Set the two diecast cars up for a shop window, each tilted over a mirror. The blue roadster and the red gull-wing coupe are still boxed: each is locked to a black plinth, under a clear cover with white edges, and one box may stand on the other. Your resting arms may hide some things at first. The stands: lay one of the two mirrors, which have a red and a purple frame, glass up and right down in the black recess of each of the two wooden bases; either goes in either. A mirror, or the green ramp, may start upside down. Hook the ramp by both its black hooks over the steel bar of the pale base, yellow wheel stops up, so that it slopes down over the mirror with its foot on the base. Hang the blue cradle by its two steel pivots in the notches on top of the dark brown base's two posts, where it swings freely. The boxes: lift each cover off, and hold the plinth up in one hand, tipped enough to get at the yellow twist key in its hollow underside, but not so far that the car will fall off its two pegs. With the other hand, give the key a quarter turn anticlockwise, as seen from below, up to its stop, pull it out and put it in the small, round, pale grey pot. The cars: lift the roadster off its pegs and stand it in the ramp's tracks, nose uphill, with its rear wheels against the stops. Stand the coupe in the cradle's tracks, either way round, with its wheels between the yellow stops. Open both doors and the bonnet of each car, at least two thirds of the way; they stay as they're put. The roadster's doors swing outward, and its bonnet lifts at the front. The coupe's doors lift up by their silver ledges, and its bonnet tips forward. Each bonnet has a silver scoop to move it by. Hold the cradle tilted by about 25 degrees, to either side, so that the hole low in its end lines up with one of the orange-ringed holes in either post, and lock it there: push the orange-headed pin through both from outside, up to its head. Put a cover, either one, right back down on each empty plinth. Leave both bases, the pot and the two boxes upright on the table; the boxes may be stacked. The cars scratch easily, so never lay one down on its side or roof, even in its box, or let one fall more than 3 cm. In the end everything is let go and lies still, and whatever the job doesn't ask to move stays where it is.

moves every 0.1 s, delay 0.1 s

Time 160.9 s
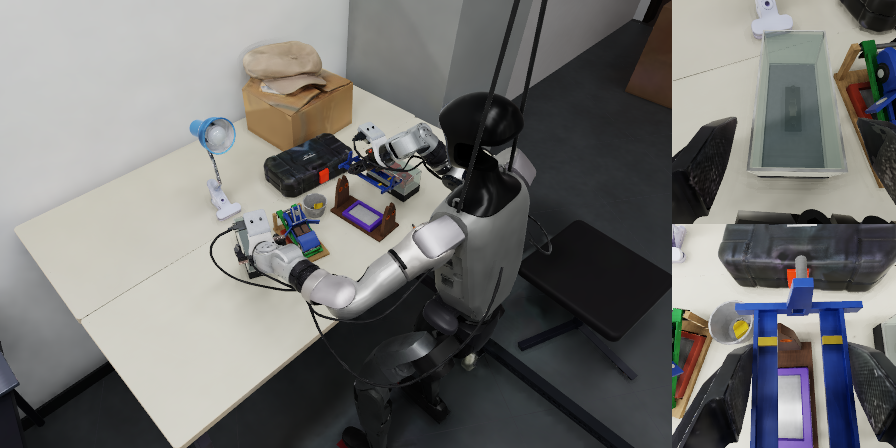C545 R512709512440570539566515574059e576699494 L451719455471555579594499534082e502685388

R496509488498500499490
R498509491
R499509493
R499509493
R500510494498500498490
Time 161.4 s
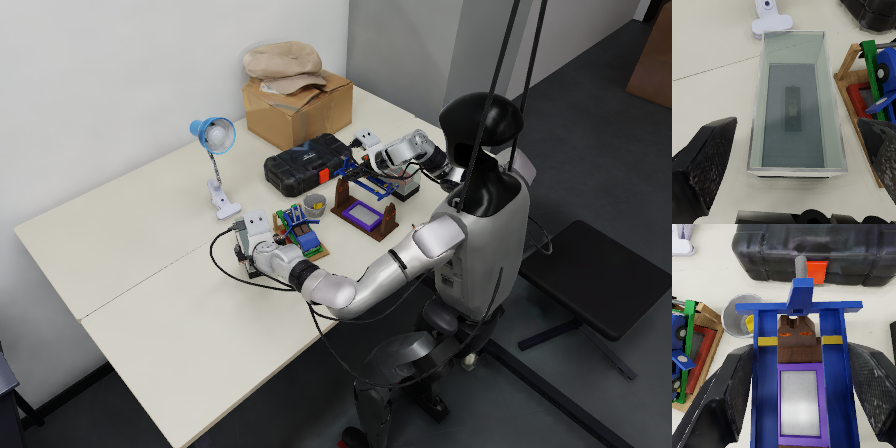C545 R509710507439569539565515575059e574700492 L451719455471555579594499534082e502685388

R500510494
R500510494
R501509496
R502508499497501499490
R503507500497501499490
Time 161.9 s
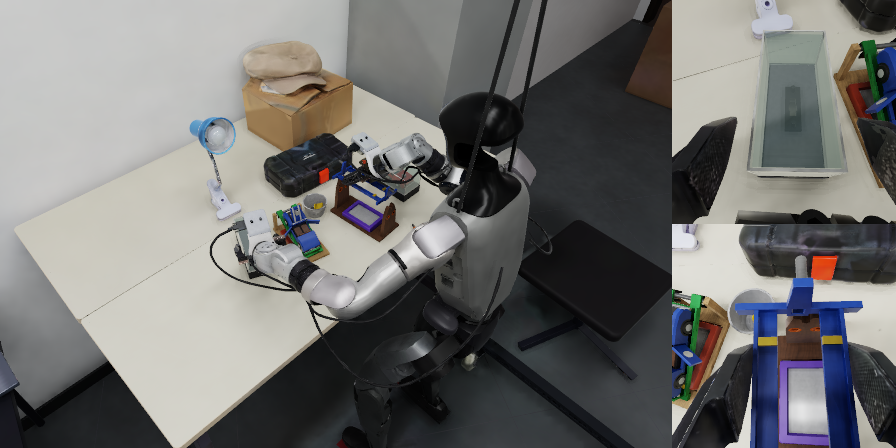C545 R508711504439570538564514576059e573701491 L451719455471555579594499534082e502685388

R503507500498502499490
R504507501498502499490
R503507501498502499490
R502504500
R501502500
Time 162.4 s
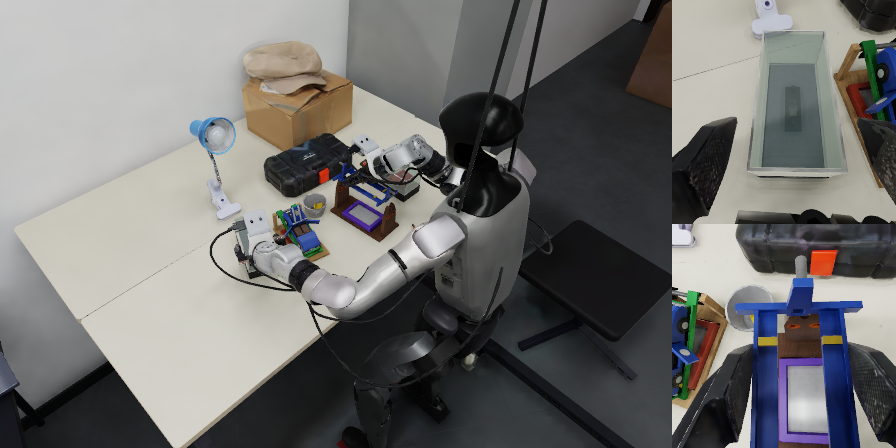C545 R509712504440570538564514575059e573701490 L451719455471555579594499534082e502685388

hold
hold
hold
R500504500
R500507500
R500508500
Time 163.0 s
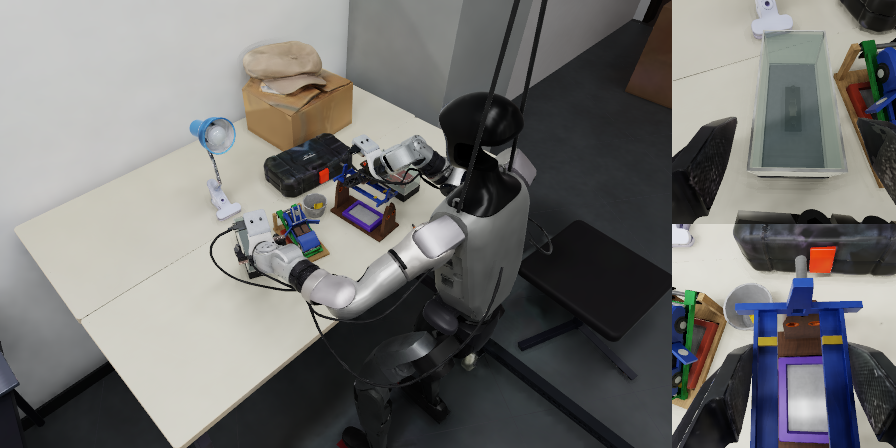C545 R509713505440571538565515574059e574702490 L451719455471555579594499534082e502685388

R499508499
R499508499
R499508499
R499509499
R499509499
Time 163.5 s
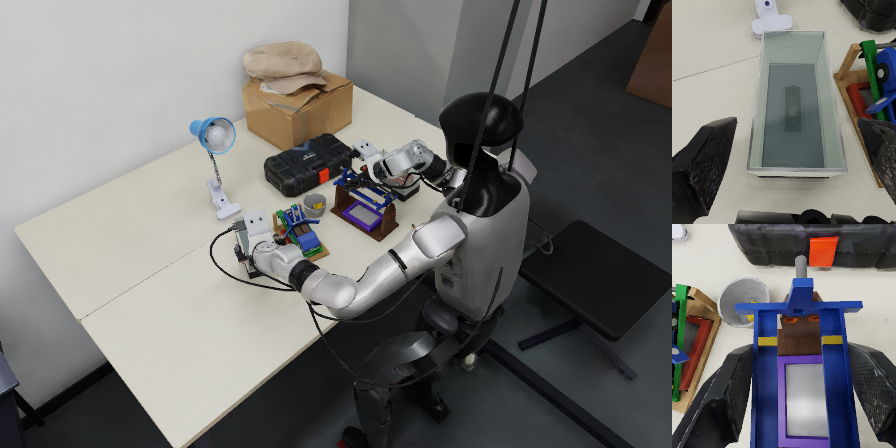C545 R509716505440571538565515574059e575703489 L451719455471555579594499534082e502685388

R499509499
R499509499
R500509499
R500508499
R500508499
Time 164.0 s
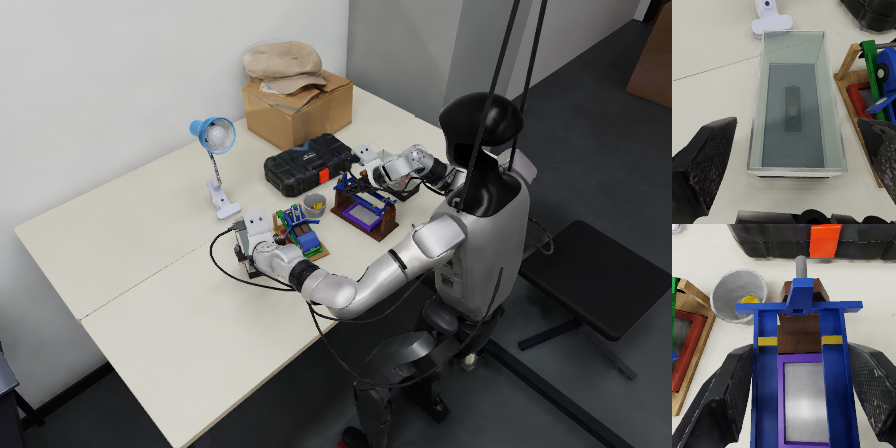C545 R509720504440571538565515574059e577705488 L451719455471555579594499534082e502685388

R499508500
R499509500
R500509500500500500490
R500508500
R500507500
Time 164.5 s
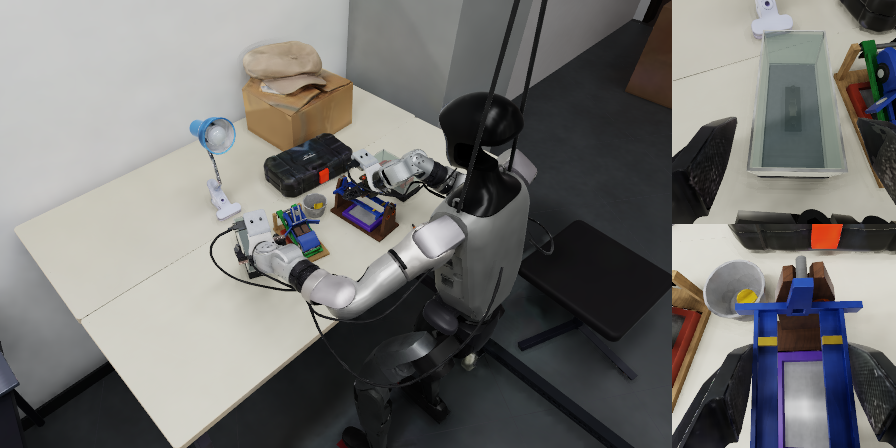C545 R509724504440571538565516574059e578706488 L451719455471555579594499534082e502685388

R500505500
R500503500
hold
hold
hold
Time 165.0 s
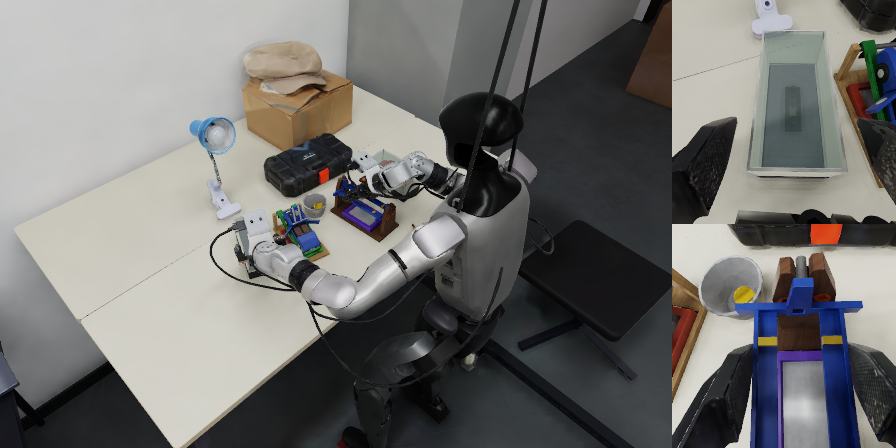C545 R509725504440571538565516574059e578706487 L451719455471555579594499534082e502685388

hold
R500500500500500500514
R500500500500500500514
R500500500500500500511
hold
hold
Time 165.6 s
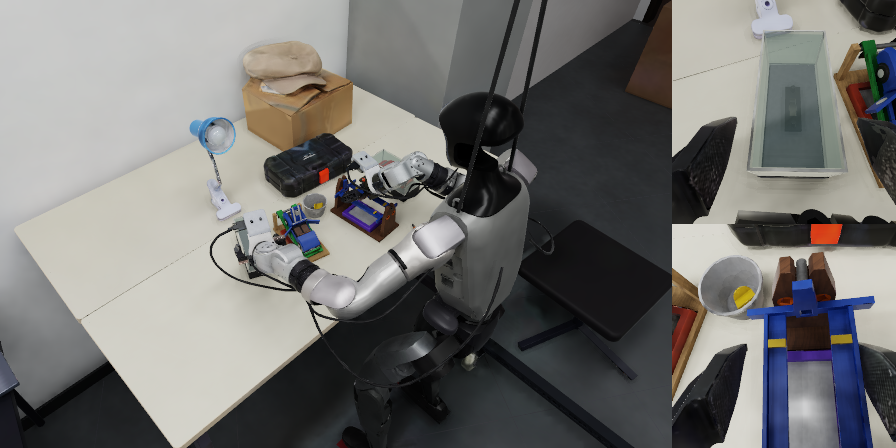C545 R509725504440571538565516574071e579707487 L451719455471555579594499534082e502685388

hold
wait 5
R510488494505500505500
R520475488510501510500
R521467486512493509500
R516466487512485504500
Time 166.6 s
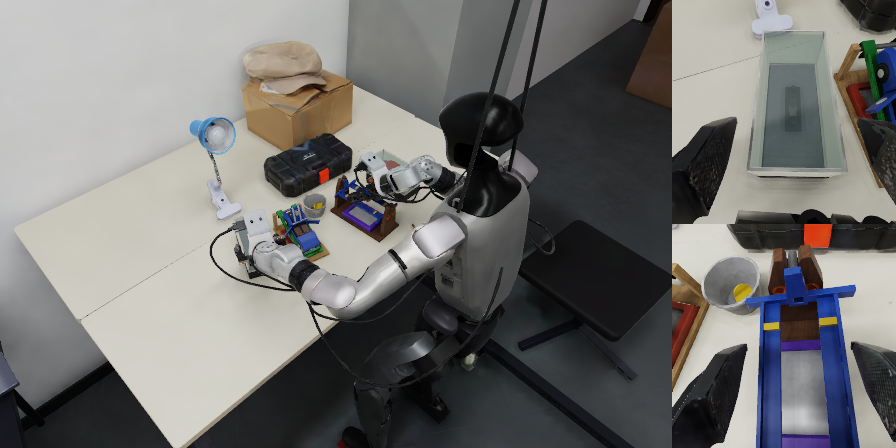C545 R513721502436565542564514575071e583708487 L451719455471555579594499534082e502685388

R514475489509480498500
R511478489507478496500
R509479491507478496500
R508482490507478495500
R509485491507478495500
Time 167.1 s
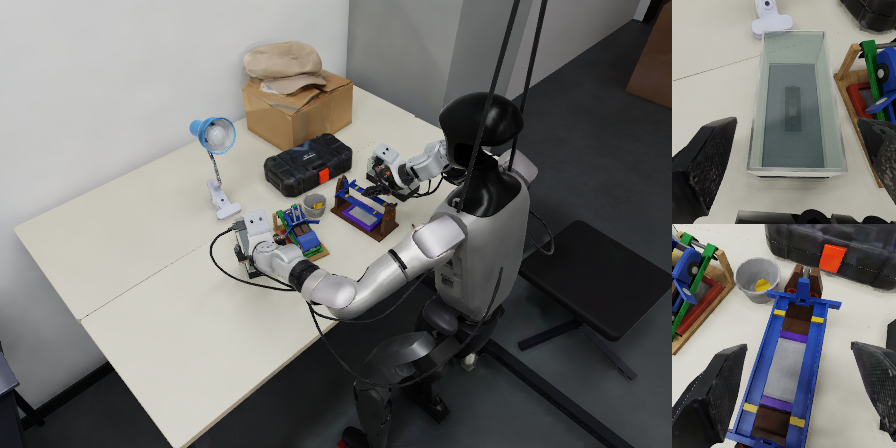C545 R520712499429563532541500591071e589703495 L451719455471555579594499534082e502685388

R509486491506478495500e518461530
R509488493506480496500e520459527
R507491491505482496500
R505494487503480496500
R509493494507480495500
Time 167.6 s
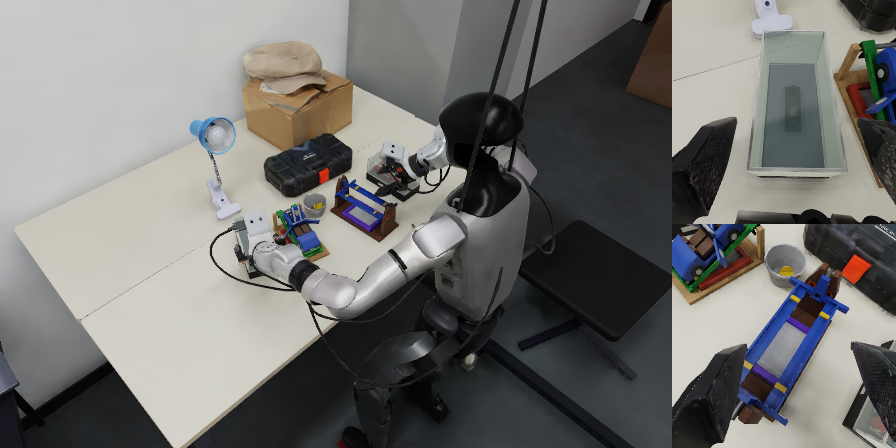C545 R524709495427567515510489599071e595689504 L451719455471555579594499535082e502685388

R508493497507483497488
R506493501507487498488e509482506
R506494501507486498493e510480506
R507495499508483497500
R506497496506483497492
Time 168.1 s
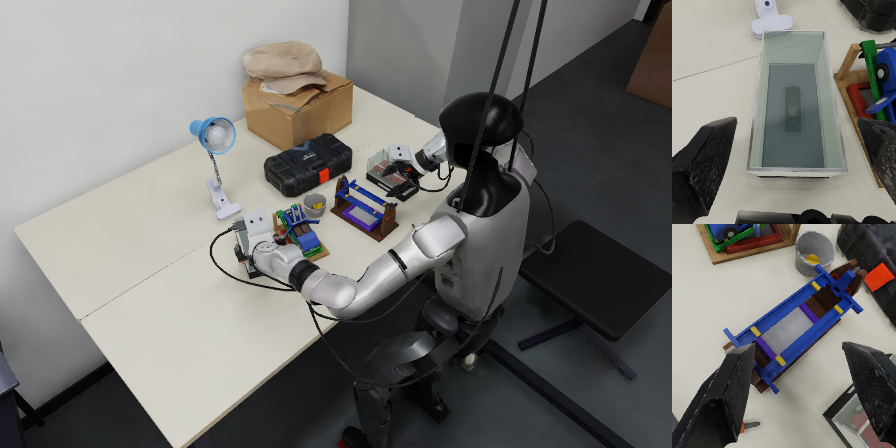C545 R529709492431573501482482597059e599683507 L451719455471555579594499535082e502685388

R505496502508486498492
R506496504508486498495e512482502
R507498503509484497500e515477502
R507499500508482497500
R505500496507481498500
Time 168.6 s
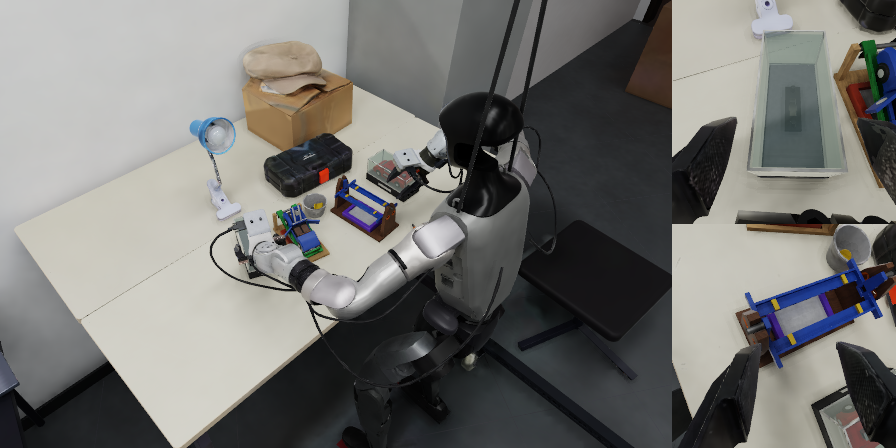C545 R534710490439578490456477587051e603677507 L451719455471555579594499535082e502685388

R505501499508484498490
R504501499508485498490
R505502500508483498495
R506504501508482497500
R505503501508483498491
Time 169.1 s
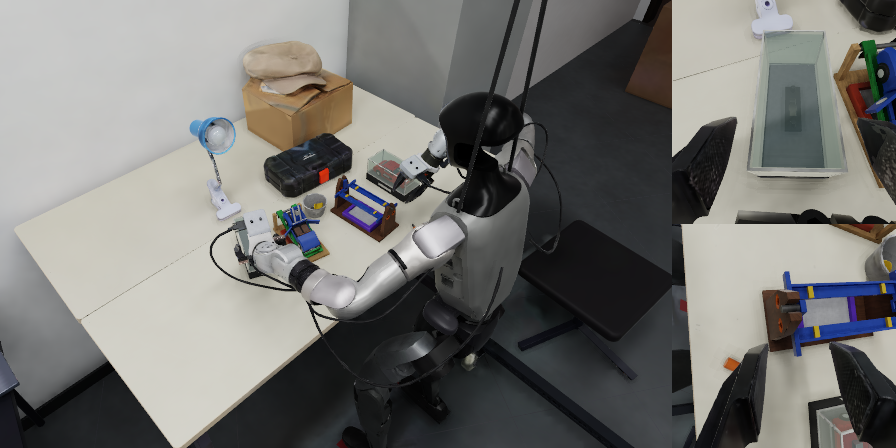C545 R539713487449584481433475570042e607672507 L451719455471555579594499535082e502685388

R503503501507486498491
R505504503508485498495
R506506502509483497500
R507506502509482497500
R506506502508483497500
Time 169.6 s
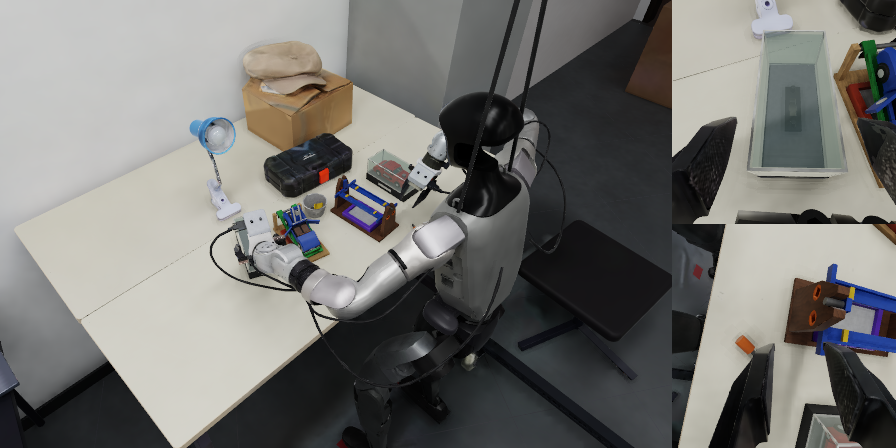C545 R543717485460589476415475547033e609670506 L451719455471555579594499535082e502685388

R507508502509483497500
R507509502509481496500
R508510501510480496500
R508510501509480496500
R504506503507487498500
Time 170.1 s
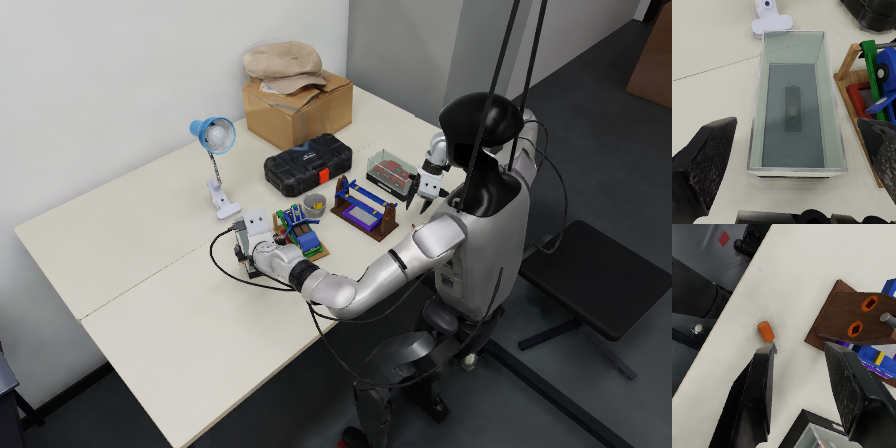C545 R548722483475594475404479517033e608670506 L451719455471555579594499535082e502685388

R503505503506489499500
R503504503506489499500
R503505502506488498500
R500502504505493499500
R499502504504494500500
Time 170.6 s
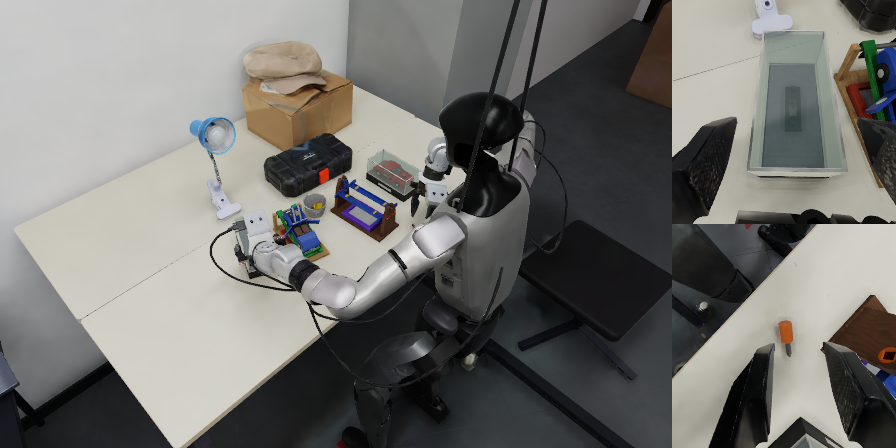C545 R552726481485596477401484497033e606671507 L451719455471555579594499535082e502685388

R500502504505493500500
R501503504505492499500
R501503503505492499500
R500502504504493500500
R498500504503496501500
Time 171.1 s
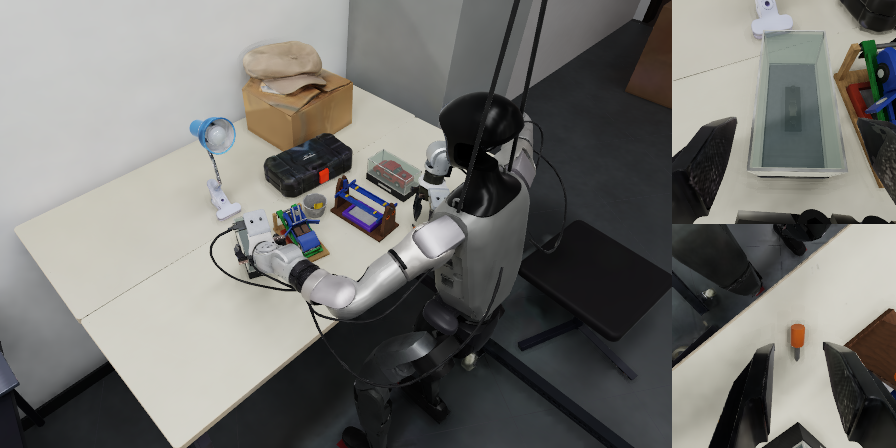C545 R554728481490598480402487484033e605672507 L451719455471555579594499535082e502685388

R496498505
R495497505
R495497505
R495497505
R496498504
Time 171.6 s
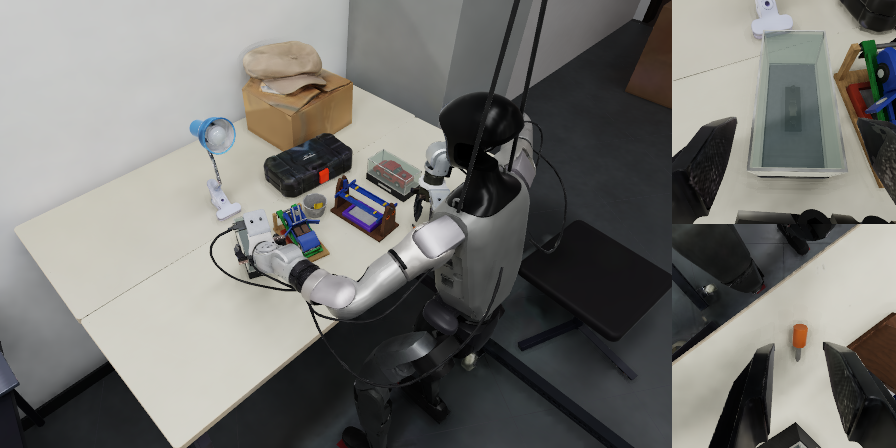C545 R554728481491598481403488481033e605672507 L451719455471555579594499535082e502685388

R497498503
R498499502
hold
hold
hold
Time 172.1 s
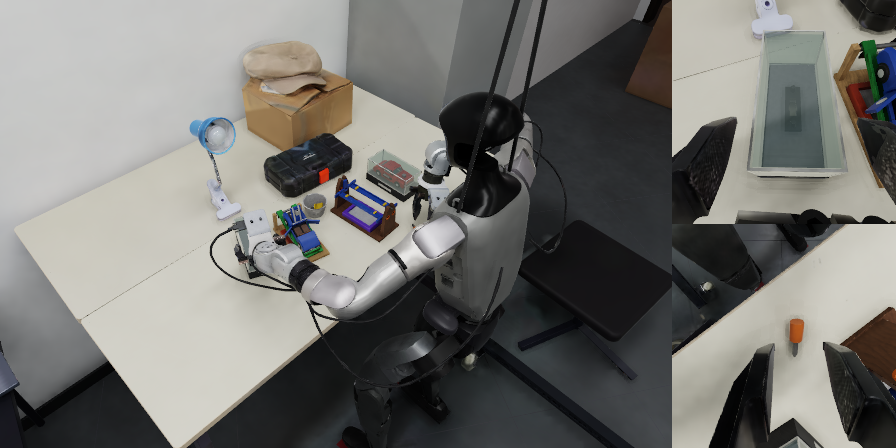C545 R554728482490598482403487482033e604672507 L451719455471555579594499535082e502685388

hold
R498510500504501501500
R496517500507502501500
R497521499507502501500
R500521499506502500500
R503515499503502499500
R504513498502501499500
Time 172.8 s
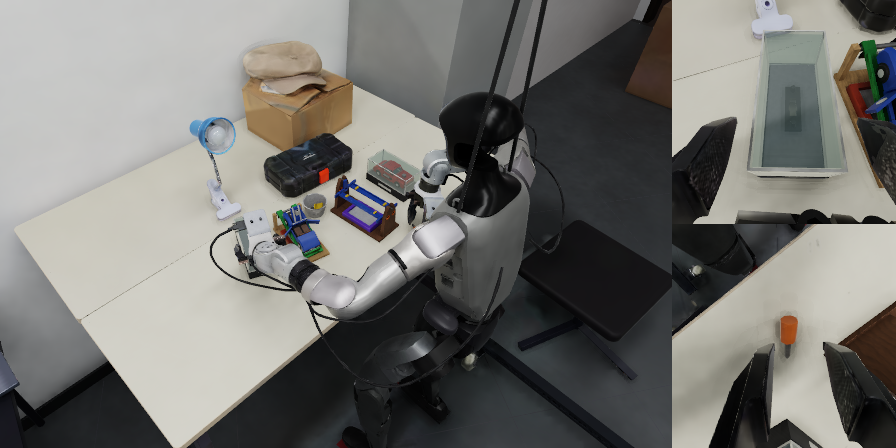C545 R551733483487599492403485482033e601676508 L451719455471555579594499535082e502685388

R504512497501501499500
R504513496501501499500
R504513496502501499500
R504513497
R504513497502501499500
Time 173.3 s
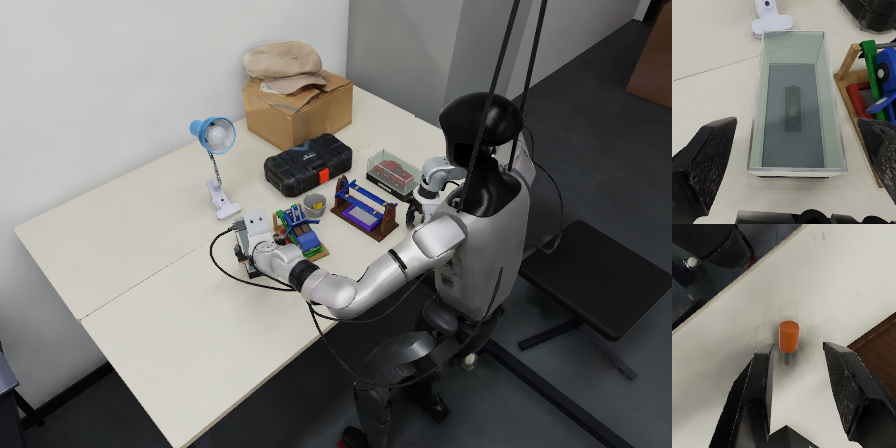C545 R550737483485599496403485482033e599678507 L451719455471555579594499535082e502685388

R505511497
R505508497
R505505497
R505505496
R506505496
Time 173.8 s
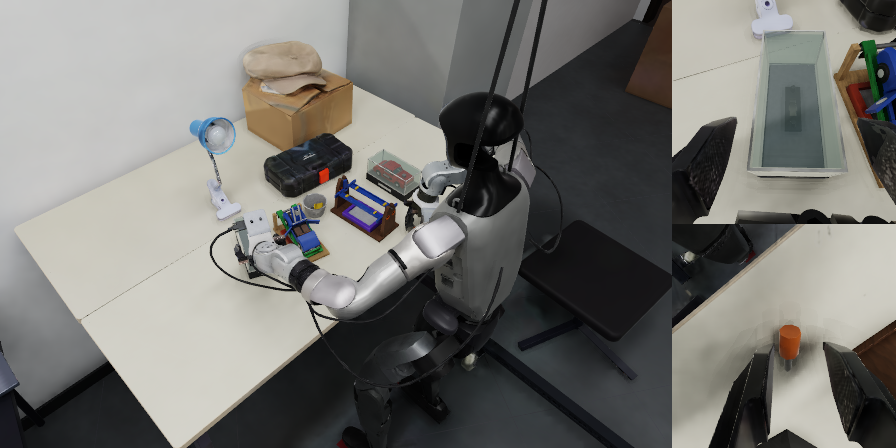C545 R549739483485599499403485482033e598680507 L451719455471555579594499535082e502685388

R506505496
R504503497
R502501498
R501501499
R501501498
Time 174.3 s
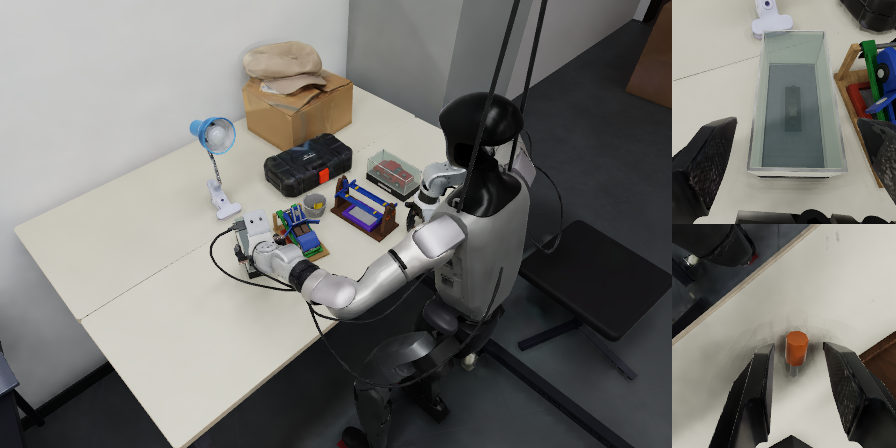C545 R551740482486599498403486483033e599681507 L451719455471555579594499535082e502685388

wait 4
R501500500500500500468
R501500500500500499468
R500499500500500500483
R499499501500500500489
R499499501500500500489
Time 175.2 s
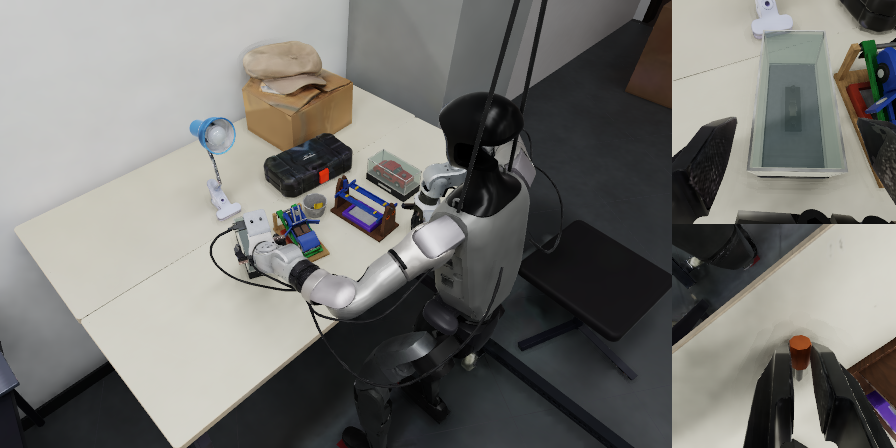C545 R551740482487599498402487482013e599681507 L451719455471555579594499535082e502685388

R499499501500501500489
R499499502
R499499502
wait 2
R499494501 L511494508497505502500
R500488501 L523489517494509504500
R500484500 L530487522493512504500
R499484499 L532488523492513504500
R498486498 L532488523492513504500
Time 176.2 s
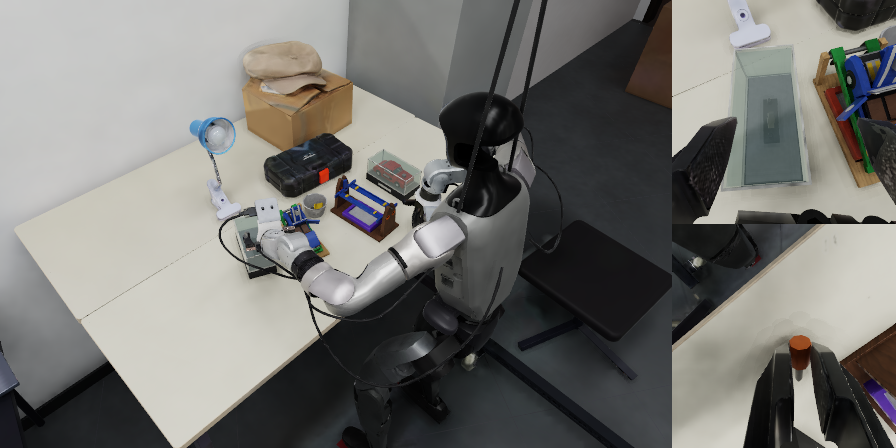C545 R552737482487599498402487484013e599679507 L458715460477558578597506524082e501683389

R498487499 L531489521492512504500
R494488495502492503490 L529492519491512503493
R491489491503485505490 L528493518491511503493
R489490486504480506490 L524496515492510503482
R489491485504479506490 L522499512493509502486
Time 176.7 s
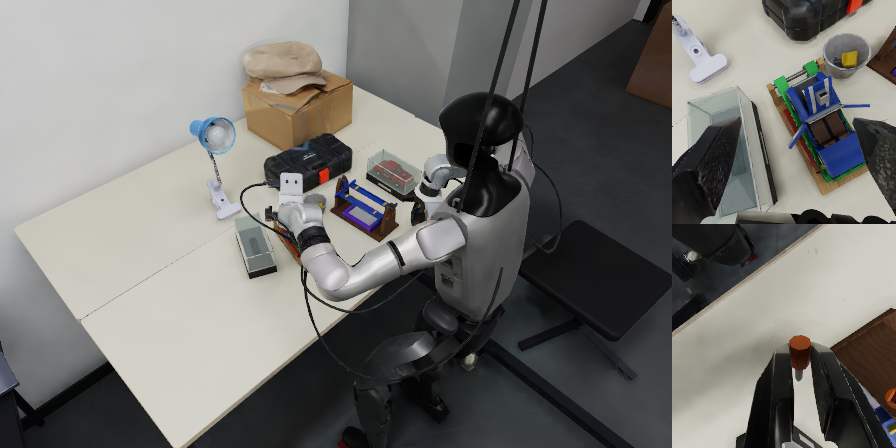C545 R550732480484599498405484474013e598677508 L471708470488565575599513505072e498679394

R489491486504480505490 L524497515492510503489
R490491487503481505490 L529494520492512504500
R493494491503485504490e496502500 L524497516493509504500
R492494491503485505490e495503500 L515502509494506503483
R489492489503483506490 L510502507495504502484
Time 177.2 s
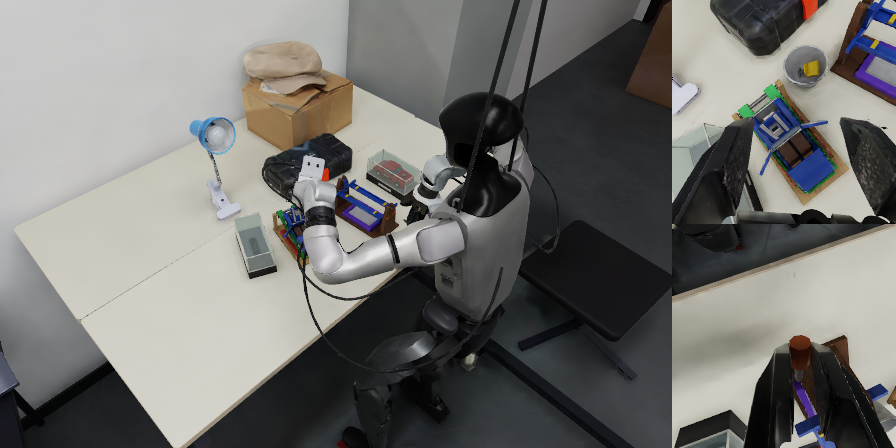C545 R546729475478597497416479449013e594676508 L481706477496571570598517488054e495676403

R490492487503481505490 L516499513495507503483
R488490488504480506490 L523498517494510504491
R485492496503485505490 L525500519492511505487
R483495505502491503490 L525502519492511505491
R488498506501496502490 L518504514493508504480
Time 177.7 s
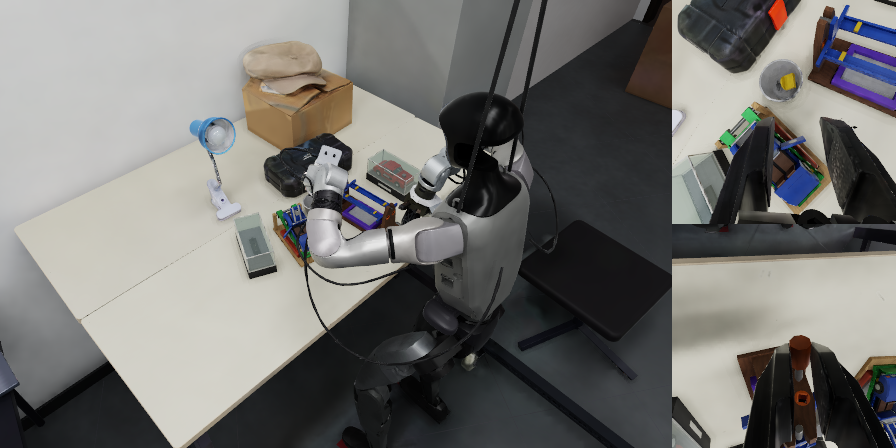C545 R542726471472596494433476429013e591675508 L491704484502576565594520473028e495674411

R494498503 L511505510495505503484
R497498500 L516506514494507503490
R497498501 L524507521493510505500
R497498501 L520506518494509505500
R497498501 L518511516493508505494
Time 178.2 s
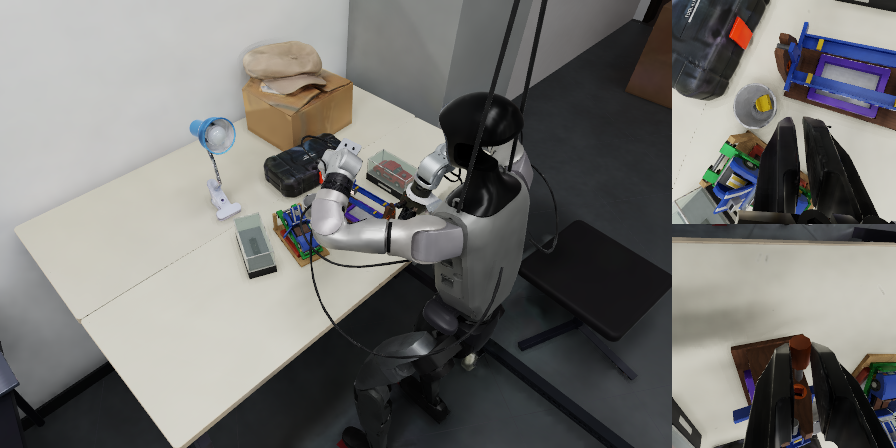C545 R540726472472596494435476428013e590675508 L501706491508582557588521458007e496672422

R498498500 L520514519493510505494
R498499500 L518511517495508505500
L515514516495508505500
L518517518495509505500
L522520522494511506500
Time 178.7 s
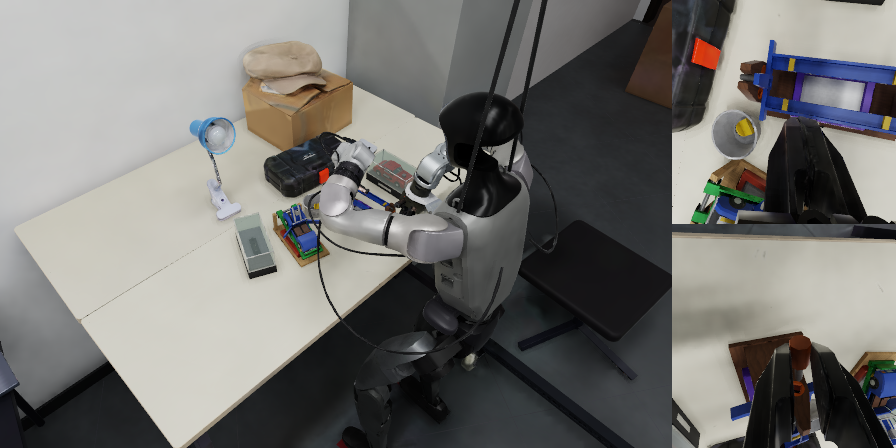C545 R539725472471596494435476428013e590674508 L510713498511587547580520444000e499672432

L513513516496507505500
L507514512497505505500
L505514510498504504500
L507515510499504504500
L505513508499503503500
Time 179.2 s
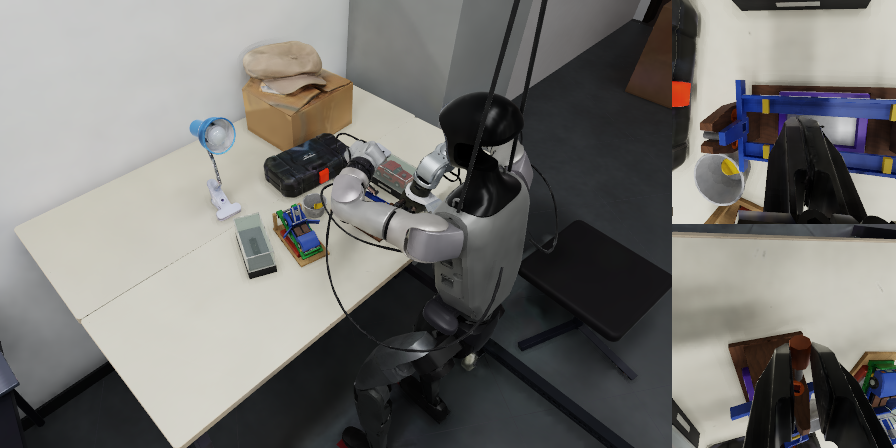C545 R539725472471596494435476428013e590674508 L517720503513591540573519434000e505673440

L503508506500502503500
L499506503500502503500
Re501505499 L497506501
Re501506499 L497507500
L497504501
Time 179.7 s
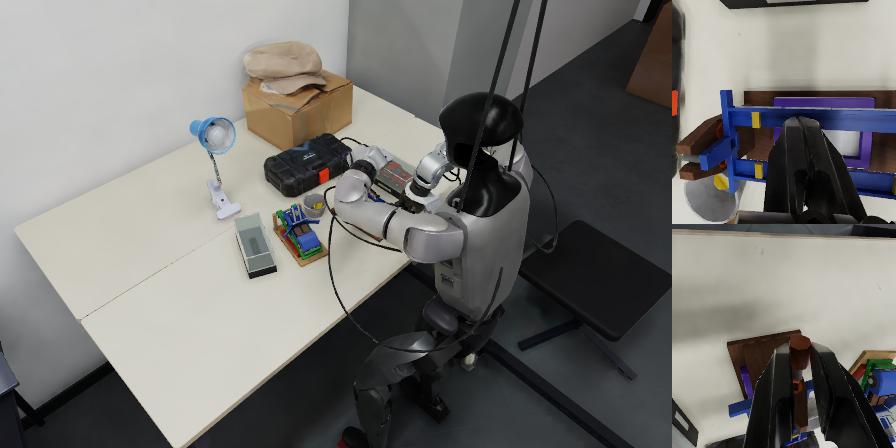C545 R539725472470595494436476427012e590675508 L518725504513591539571519432000e506675442

R503502500 L496503500
R503502500 L496503499
R502502500 L495504497
L498503499
hold
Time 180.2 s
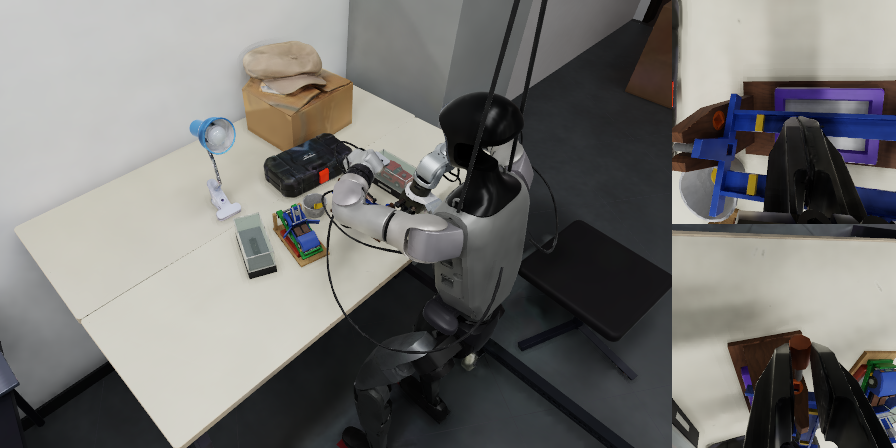C545 R539725472471595494436476427012e590676508 L516727503512591539572519433000e505676440

hold
hold
hold
hold
hold
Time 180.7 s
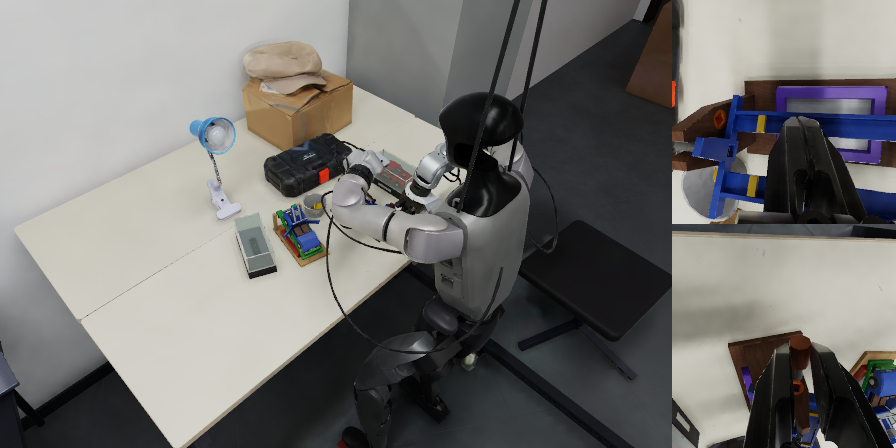C545 R539725472471596494436476427012e590676508 L516727503512591540571520433000e505676440

hold
R498500502500501499490
R497500505
R497499504500502499490
R498498502
R498498501
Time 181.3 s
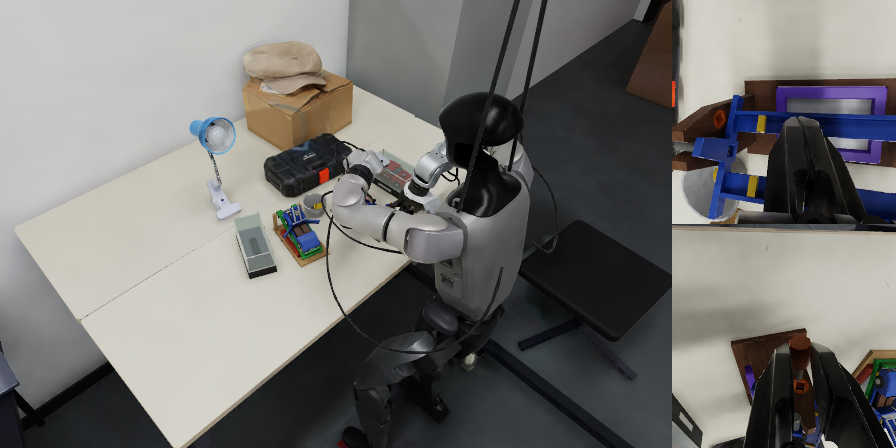C545 R539726473472596494434477428012e590676508 L516727503512591540571520433000e505676440

R498498501
R498498500
R499498500
R499498500
R499498500
R499498500
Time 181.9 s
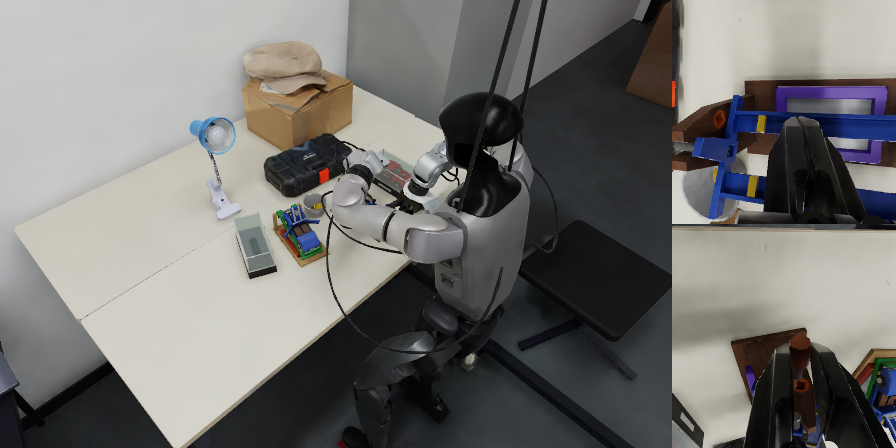C545 R538726473472596495434477429012e590676508 L516727503512591540571520433000e505676440

hold
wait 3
R499500501
R497500502499500500490
R496500503
R496500503
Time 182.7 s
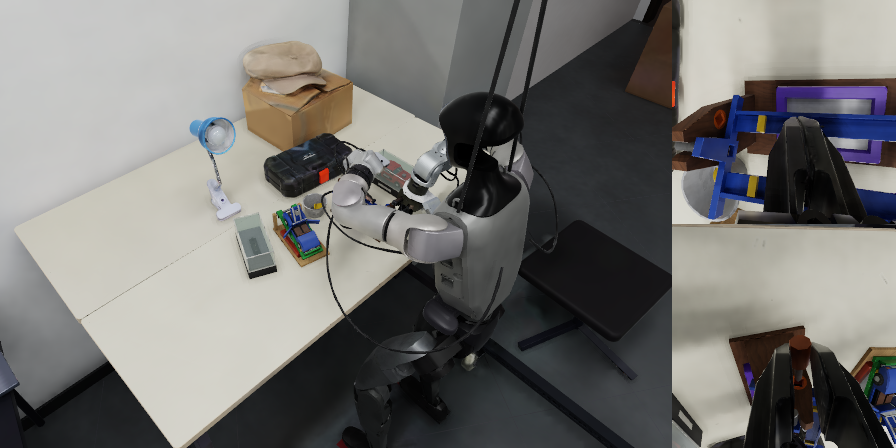C545 R538725474472596494434476429012e590675508 L516727503512591540571520433000e505676440

R495500504
R494500505
R495500504
R495500504
R494500504
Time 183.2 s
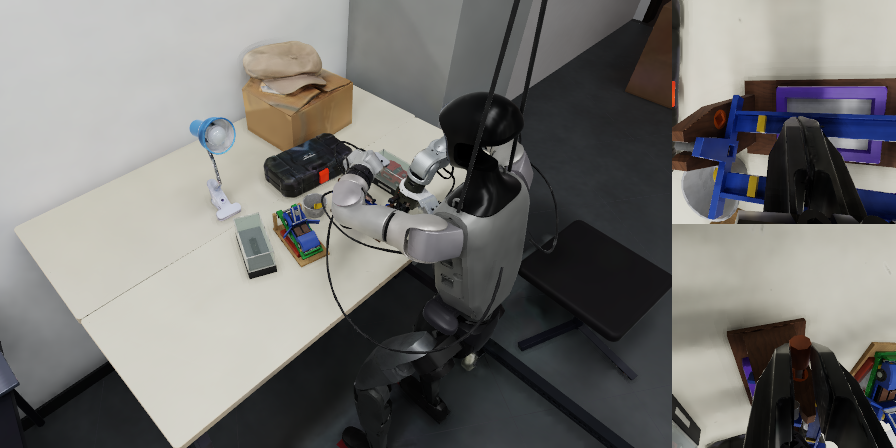C545 R536725475472596494434476429012e589675508 L516727503512591540571520433000e505676440

R495500503
R495500504
R494500505
R495500504
R497500502
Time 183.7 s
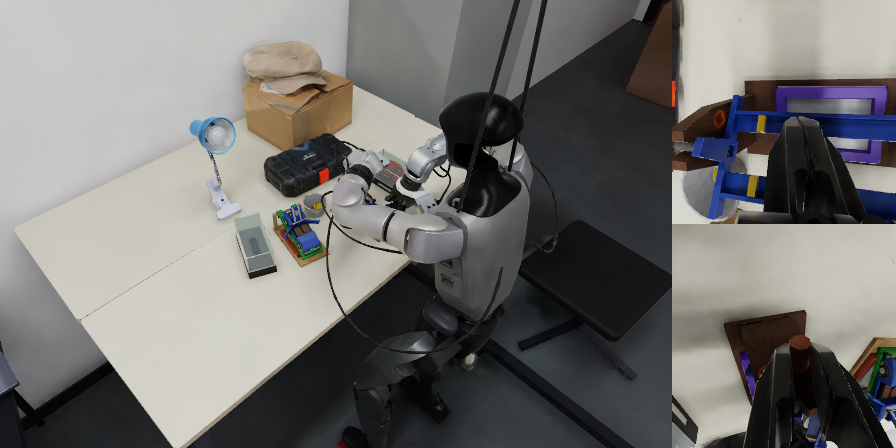C545 R534725477472596494434476429012e588674508 L516727503511591540571520433000e505676440

R498499501
R498499501
R498499501
R498499501
R498499501
R498499501
R498499501
L502500500
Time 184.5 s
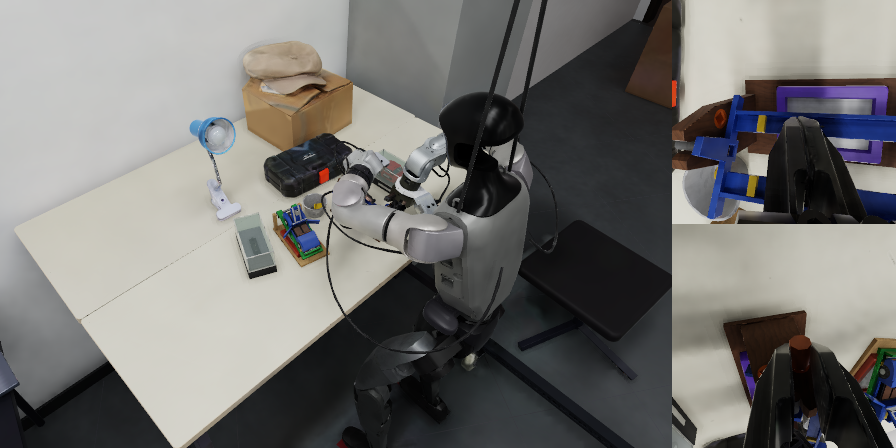C545 R534725477472596493434476429012e588674508 L516727503511591540571521433000e505676440

L502500500
L502500500
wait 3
R500500500500499500519
R500500500500499500519
R500500500500500500514
R503502500
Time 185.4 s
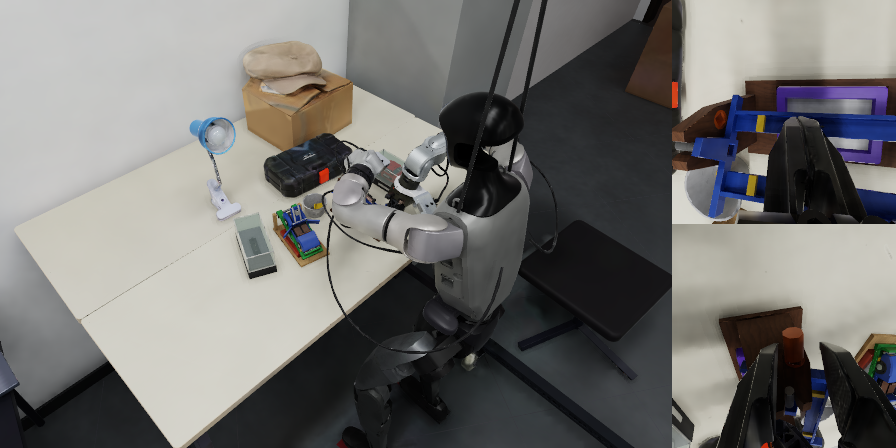C545 R533725477471595493434475429029e588674508 L516727503511591540571521433000e505676441

R503502500
R503502500
R502502500
R502502500
R502502499
R502502499
R501502499
R501501499
hold
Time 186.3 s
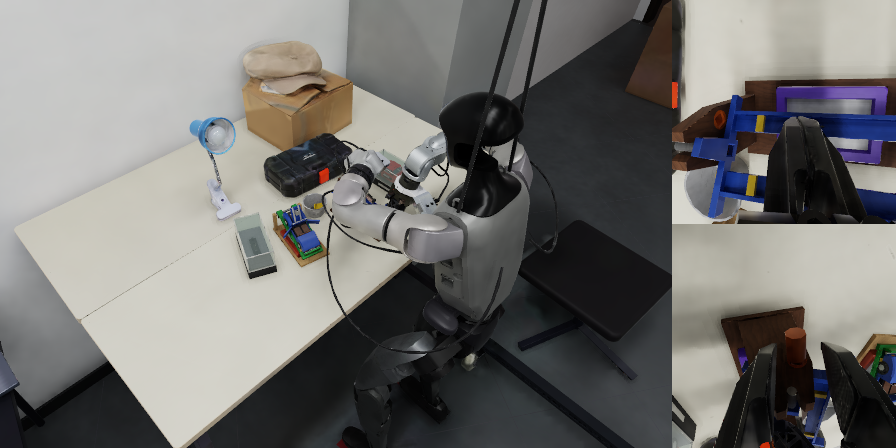C545 R533725478471596494434476429030e588674508 L516727503511591540571521432000e505676441

hold
R505501496
R509501493
R507501494
R506501494
R506501495
R508501494
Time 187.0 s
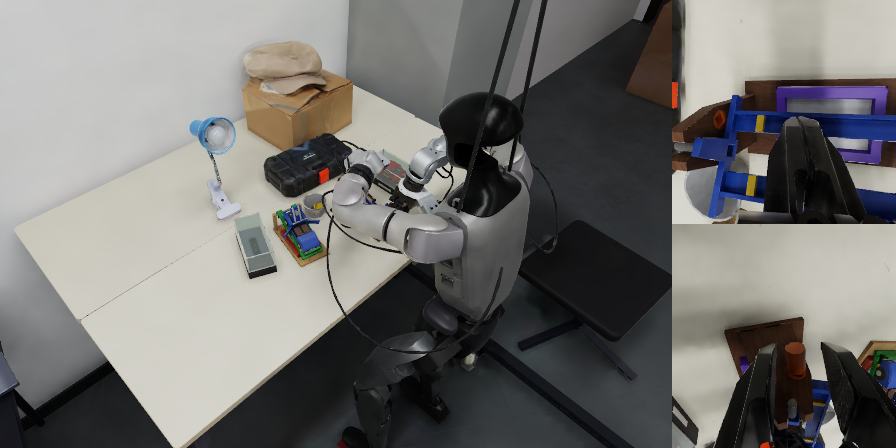C545 R536725475472596493434475429030e589675508 L516727503511591540571521432000e505676441

R506501496
R504501497
R502501499
R501501500501500499477
R501501500501500499477
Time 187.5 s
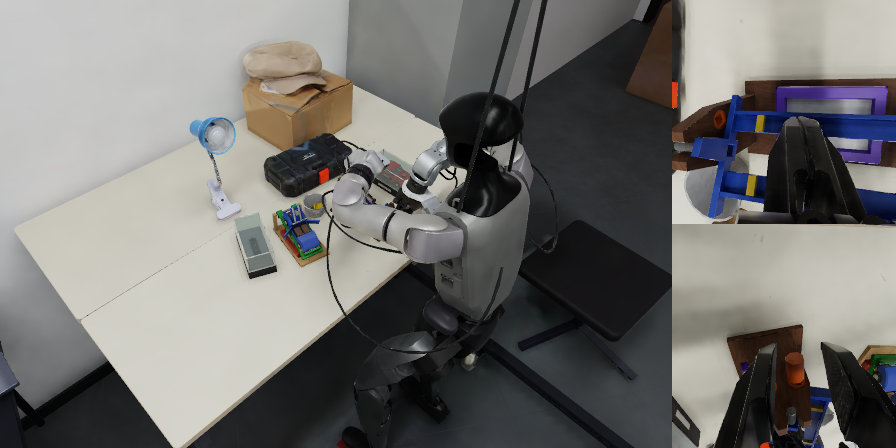C545 R537725474472596493434476429024e590675508 L516727503511591540571521432000e505676441

R501501500500500500488
hold
hold
hold
hold
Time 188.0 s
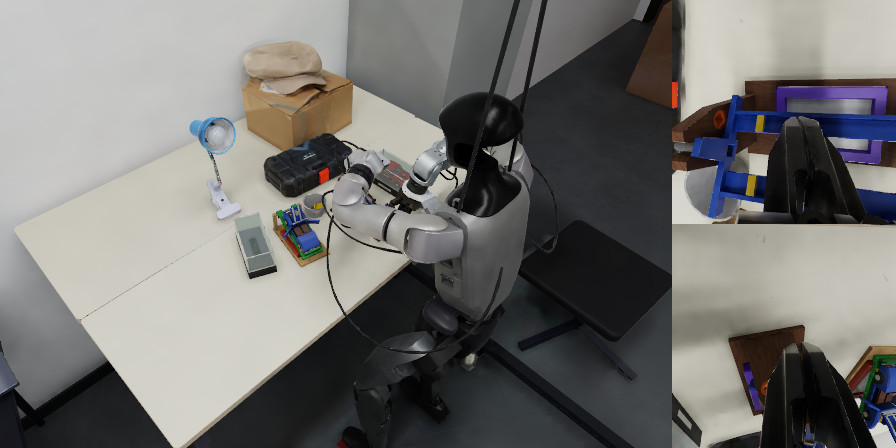C545 R538725474472596494434476429003e590675508 L516727503511591540571521432000e505676441

R499500500
R498500501
R497500502
R496500503
R495499504
R494499504
R495498503
